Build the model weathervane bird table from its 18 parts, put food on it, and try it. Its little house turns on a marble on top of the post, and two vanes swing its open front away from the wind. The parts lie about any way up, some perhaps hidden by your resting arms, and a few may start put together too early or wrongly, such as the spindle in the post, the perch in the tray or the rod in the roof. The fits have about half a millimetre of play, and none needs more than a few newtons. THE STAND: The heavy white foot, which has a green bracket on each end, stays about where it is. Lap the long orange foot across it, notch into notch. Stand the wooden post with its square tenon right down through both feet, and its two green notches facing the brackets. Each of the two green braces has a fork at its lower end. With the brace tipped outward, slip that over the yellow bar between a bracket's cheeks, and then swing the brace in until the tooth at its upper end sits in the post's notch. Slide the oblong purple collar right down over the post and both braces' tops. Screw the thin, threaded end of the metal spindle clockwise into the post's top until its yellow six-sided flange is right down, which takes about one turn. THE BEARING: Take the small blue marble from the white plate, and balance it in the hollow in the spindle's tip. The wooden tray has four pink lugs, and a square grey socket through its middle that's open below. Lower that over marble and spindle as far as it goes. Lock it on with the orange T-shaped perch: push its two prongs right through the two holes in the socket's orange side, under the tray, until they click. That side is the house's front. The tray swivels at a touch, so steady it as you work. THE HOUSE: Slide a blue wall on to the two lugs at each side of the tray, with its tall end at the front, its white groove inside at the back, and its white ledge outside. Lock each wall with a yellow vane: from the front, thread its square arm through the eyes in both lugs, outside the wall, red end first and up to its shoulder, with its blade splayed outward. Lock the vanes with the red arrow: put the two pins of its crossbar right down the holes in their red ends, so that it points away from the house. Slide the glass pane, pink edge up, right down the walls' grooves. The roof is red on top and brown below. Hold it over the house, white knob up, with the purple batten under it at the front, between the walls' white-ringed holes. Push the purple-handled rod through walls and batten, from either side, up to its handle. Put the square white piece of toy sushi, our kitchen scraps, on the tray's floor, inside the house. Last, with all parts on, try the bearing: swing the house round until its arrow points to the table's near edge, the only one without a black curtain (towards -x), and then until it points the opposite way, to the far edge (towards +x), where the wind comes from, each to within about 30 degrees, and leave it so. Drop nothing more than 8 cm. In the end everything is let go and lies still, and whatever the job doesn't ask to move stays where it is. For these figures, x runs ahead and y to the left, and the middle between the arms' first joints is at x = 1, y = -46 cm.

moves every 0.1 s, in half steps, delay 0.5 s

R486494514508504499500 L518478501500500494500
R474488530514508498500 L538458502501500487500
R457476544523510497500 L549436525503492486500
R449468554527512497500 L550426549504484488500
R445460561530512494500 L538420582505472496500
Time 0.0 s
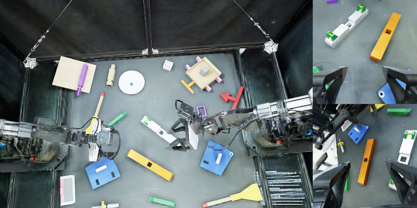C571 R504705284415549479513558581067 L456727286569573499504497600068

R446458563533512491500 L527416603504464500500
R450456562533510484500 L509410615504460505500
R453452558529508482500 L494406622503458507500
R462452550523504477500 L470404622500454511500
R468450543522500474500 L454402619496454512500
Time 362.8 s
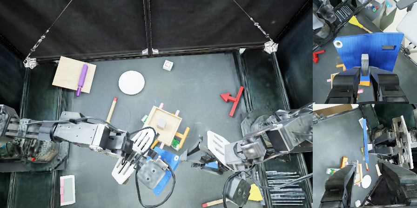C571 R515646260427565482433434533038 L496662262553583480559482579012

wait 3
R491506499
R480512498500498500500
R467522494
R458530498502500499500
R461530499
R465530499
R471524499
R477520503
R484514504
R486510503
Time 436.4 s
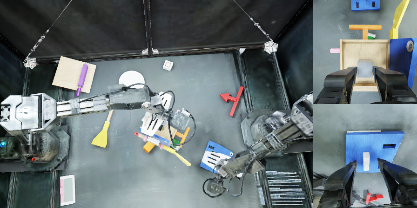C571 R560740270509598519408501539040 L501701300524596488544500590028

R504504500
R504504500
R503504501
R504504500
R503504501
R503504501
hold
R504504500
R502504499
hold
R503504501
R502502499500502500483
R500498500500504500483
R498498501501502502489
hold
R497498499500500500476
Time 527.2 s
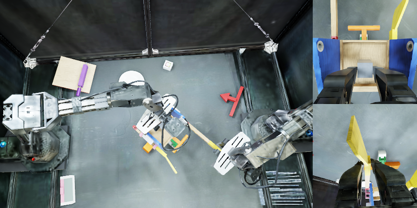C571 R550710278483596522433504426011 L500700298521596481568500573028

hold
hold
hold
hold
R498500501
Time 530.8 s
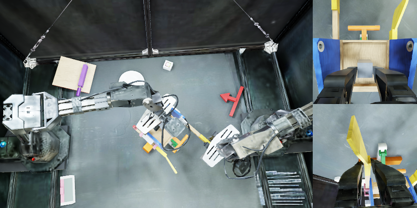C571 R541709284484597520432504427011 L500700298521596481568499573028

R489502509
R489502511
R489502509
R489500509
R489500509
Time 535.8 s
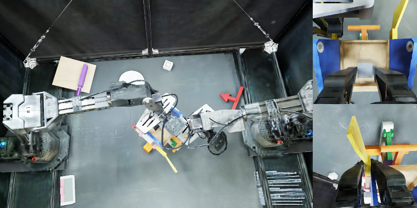C571 R525710300490598516433505426011 L500701299521596481568500574028

R504492498
R504492500
R504492498 L500498496
R502492499 L498500496
R502492499499500503531
R502492499499500503531
R502492499499500503524
R502492499499500503506
R502492499
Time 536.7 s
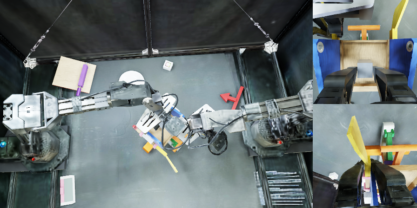C571 R525709300490598517433506426011 L500701299521596481568500574028

R502492499
R501492497
R502492499
R502494499
R504494498
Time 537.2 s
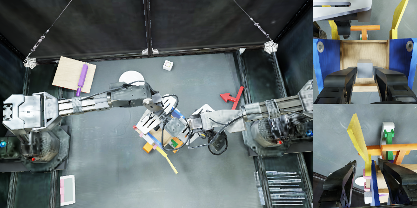C571 R525709300490598516433506426042 L500701298521596481568499573028

R502494499
R504496498
R502496499
R504496498
R502496499
R503496501
R502496499
R502496499
R504496498
R502496499
R502496499
R504496498
R502496499
R502496499
R502496499
R504496498
R504496498
R502496499
R504496498
R502496499
R502496499
R504496498
R506482498
R507466495
R507440491
R510422487
R539438516500512500500
R567462546498524501500
R587490575496540502500
R603512592496550500500
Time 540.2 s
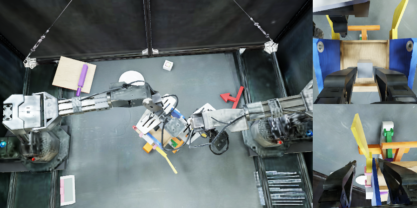C571 R526705300490598517432506426042 L500701298521596481568500573028

R603524594495562498500
R605530591493570499500
R598532581493578499500
R591536573493580499500
R580536558492582497500
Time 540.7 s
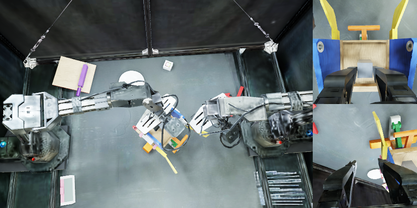C571 R539696310492598517420504441042 L500701298521596481568500573028

R571536551495584498500
R565536542495582498500
R560536540495582498500
R557536539496582495500
R556538537496582495500
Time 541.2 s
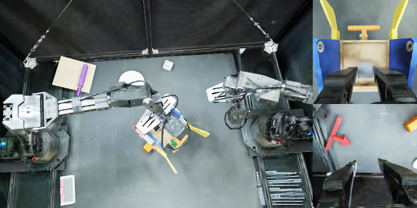C571 R559702329502599515400502496042 L500701298521596481568500573028

R556540535496582495500
R556538535496582495500
R550538531496582495500
R547538526498582494500
R540538518498582494500
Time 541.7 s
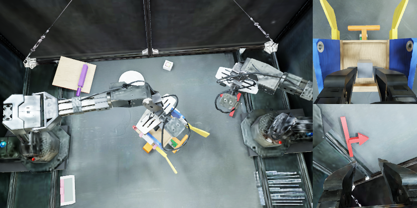C571 R572708338510599510418502557042 L500701298521596481568500573028

R532536510498582494500
R518534497498578494500
R505534485498576494500
R488530470498566494500
R477528460497558493500
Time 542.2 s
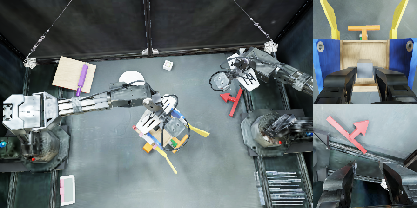C571 R582714346516599502469503595042 L500701298521596481568500573028

R472526453497544493500
R469524452498536494500
R482532462498522496500
R495538472497512497500
R501534482497506499500
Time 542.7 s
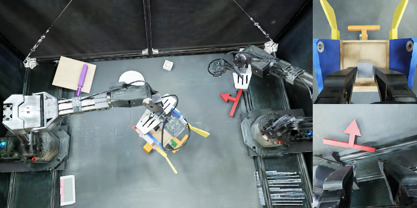C571 R582720344518598493527502596042 L500701298521596481568500573028

R504528488
R504518488
R503512490
R503508490
R503508490
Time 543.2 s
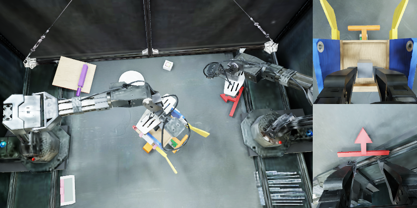C571 R578725339518598490543501590042 L500701298521596481568500573028

R503506490
R504506490
R504506490
R504508490
R504508490
R504506490
R503506490
R503506490
R503506490
R503506490
R503506490
R503506490
R504506490
R501504493
R503504497
R501502497
R501502497
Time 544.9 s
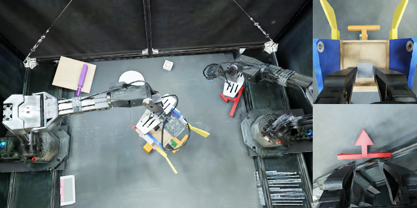C571 R578727338518598490544501590042 L500701298521596481568500573028

R501502497
R503504497
R501502497
R501502497
R503516497
R504532494497500499500
R506546493
R510554492497500497500
R510552494
R510546494
R508536494
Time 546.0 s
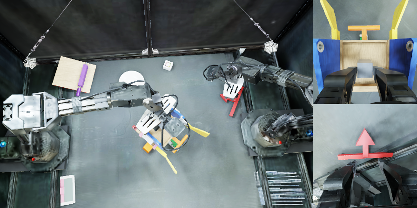C571 R578729337519598489544501590042 L500701298521596481568500573028

R508528494
R509520496
R507514497
R507508497
R506504500
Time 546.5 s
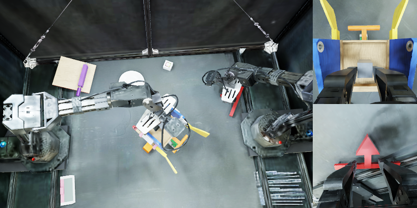C571 R580739336519597488543502590042 L500701298521596481568500573028

R507504497
R506502498
R506502500
R506502498
R506502498
